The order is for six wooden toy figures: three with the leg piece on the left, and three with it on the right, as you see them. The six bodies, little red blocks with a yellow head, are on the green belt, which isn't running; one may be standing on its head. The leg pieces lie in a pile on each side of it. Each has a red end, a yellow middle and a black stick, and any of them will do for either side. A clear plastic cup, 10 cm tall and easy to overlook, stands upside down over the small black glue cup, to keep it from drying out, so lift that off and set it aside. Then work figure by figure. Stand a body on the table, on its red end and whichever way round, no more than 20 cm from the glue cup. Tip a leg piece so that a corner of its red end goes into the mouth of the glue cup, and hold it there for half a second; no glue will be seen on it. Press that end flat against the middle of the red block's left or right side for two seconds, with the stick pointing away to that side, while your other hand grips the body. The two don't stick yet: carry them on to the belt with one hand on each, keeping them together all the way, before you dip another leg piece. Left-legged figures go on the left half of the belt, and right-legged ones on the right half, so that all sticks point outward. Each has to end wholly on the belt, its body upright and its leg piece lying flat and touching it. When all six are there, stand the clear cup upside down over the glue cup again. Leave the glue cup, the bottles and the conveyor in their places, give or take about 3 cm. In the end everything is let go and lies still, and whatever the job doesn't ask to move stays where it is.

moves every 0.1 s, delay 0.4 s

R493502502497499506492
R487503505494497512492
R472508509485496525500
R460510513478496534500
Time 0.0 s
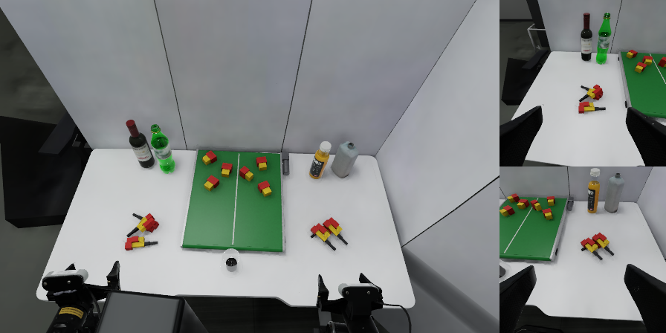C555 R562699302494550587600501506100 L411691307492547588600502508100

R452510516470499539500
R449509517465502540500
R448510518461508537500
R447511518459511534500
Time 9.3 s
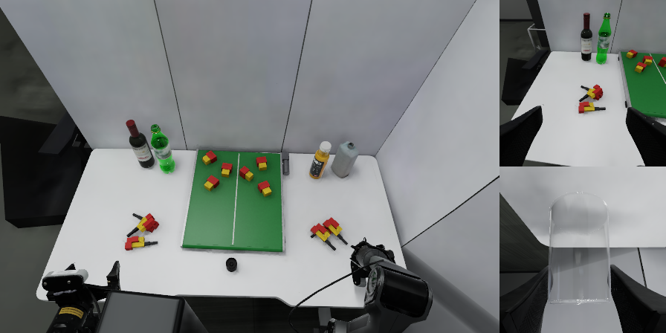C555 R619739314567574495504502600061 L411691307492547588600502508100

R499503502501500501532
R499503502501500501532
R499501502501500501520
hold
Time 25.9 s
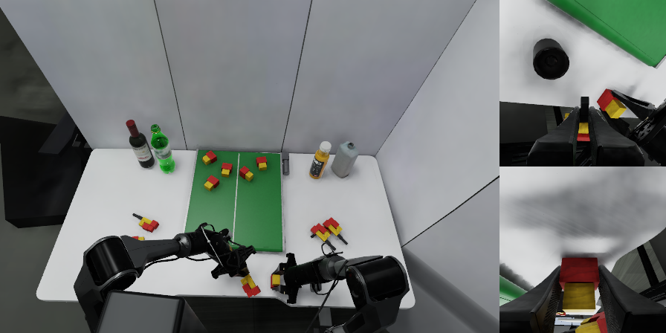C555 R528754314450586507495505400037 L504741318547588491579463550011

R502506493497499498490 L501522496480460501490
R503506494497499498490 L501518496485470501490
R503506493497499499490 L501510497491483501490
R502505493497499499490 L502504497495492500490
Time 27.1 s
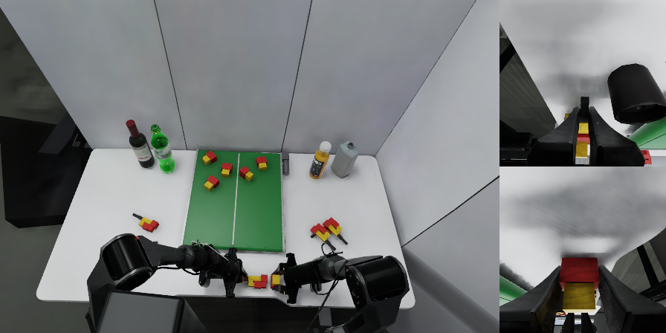C555 R528754314450586507495505400037 L502754317550586499504499600011

R503506494497500499490 L502501499
R502505493497499499490 L504502499
R502505493497499499490 L508503500
R502505493497499499490 L512501501
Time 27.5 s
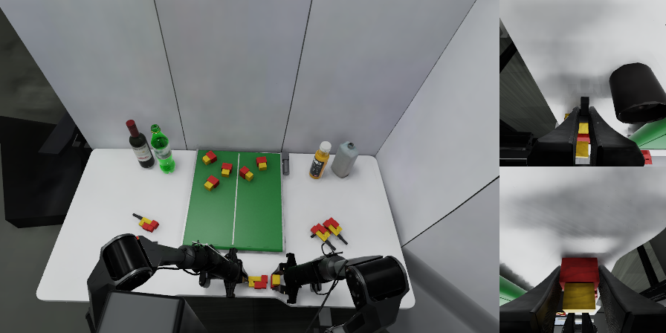C555 R528754314450586507495505400037 L503754316550586499503499600011

R501505493497499499490 L514498503
R500504494497499499490 L513495504
R500504493497499499490 L509495504
R501504493497499499490 L508495504
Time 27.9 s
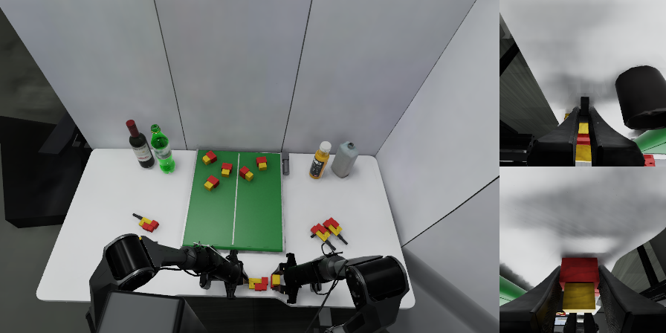C555 R528754314450586507495505400037 L503755315550587498504500600011

R500504493497498499490 L507495503
R500504493498498499490 L507495503
R500504493498498500490 L507495503
R500504493498498500490 L507495503
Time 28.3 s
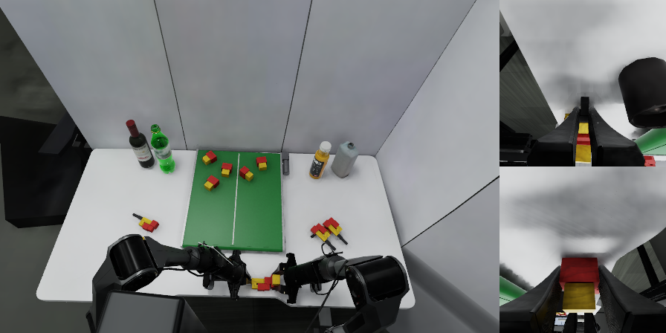C555 R528754314450586507494504400037 L505755315549587498503501600011

R501505493498498499490 L507496503
R501505493497498499490 L507496503
R501504493497498499490 L507495503
R501504493497499499490 L507495503
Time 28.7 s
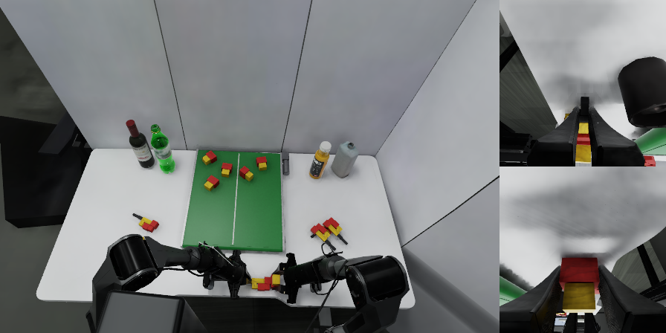C555 R528754314450586507494504400037 L505755315549587498503501600011

R500504493 L507496503
R500504493 L507496503
R500504493498498500490 L507496502
R500504493498498500490 L507496502
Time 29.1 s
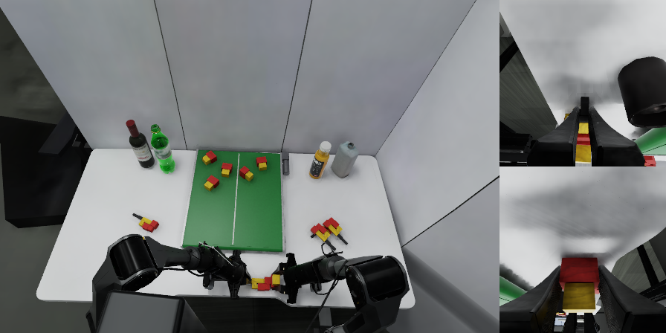C555 R528754314450586507494504400037 L505755315549587498503501600011

R501504493498497499490 L507496502
R501504493498498499490 L507496502
R501504493498498500490 L507496502
R500504493498498500490 L507496502
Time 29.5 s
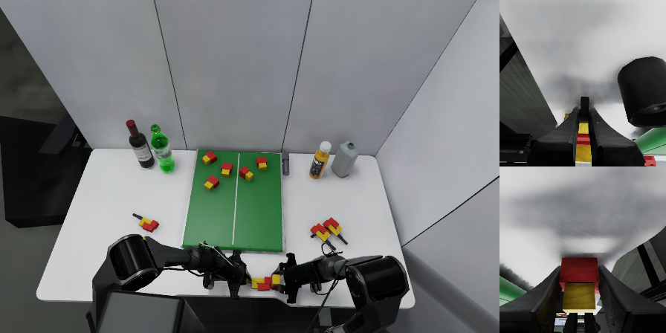C555 R528754314450586507494504400037 L505755315549587498503500600011

R501504493498498499490 L507496502
R501505493497498499490 L507495502
R501505493497498499490 L507495503
R500504493 L507495502
R500504493 L507495502
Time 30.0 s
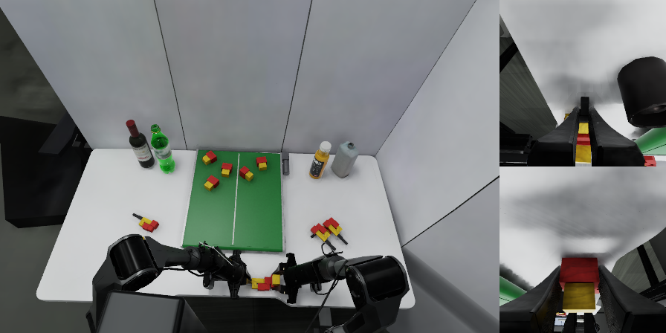C555 R528754314450586507494504400037 L505755315549587498503500600011

R500504493 L507495502
R500504493 L507495502
R500504493 L506495502
R500504493 L507495502
